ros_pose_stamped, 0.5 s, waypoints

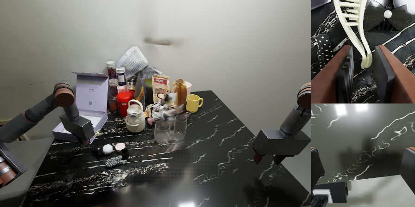R 511 -440 137, 1 3 -100, -2 -100 -3, 72. L 631 345 107, -1 0 -100, -46 -89 0, 18. Base. Camera 148 -1 653, 83 0 -56, 0 -100 0
right_pose: {position: {x: 0.5107, y: -0.4396, z: 0.1373}, orientation: {x: -1.000, y: 0.009, z: -0.005, w: 0.013}}
right_gripper: {position: 0.0716}
left_pose: {position: {x: 0.6305, y: 0.3447, z: 0.1067}, orientation: {x: 0.971, y: -0.239, z: -0.004, w: 0.001}}
left_gripper: {position: 0.0177}
base: {forward: 0.0000, left: 0.0000, turn_left: 0.000}

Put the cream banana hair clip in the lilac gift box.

right_pose: {position: {x: 0.5106, y: -0.4396, z: 0.1371}, orientation: {x: -1.000, y: 0.009, z: -0.005, w: 0.013}}
left_pose: {position: {x: 0.7662, y: 0.4911, z: 0.1041}, orientation: {x: 0.989, y: -0.148, z: 0.000, w: -0.001}}
left_gripper: {position: 0.0000}
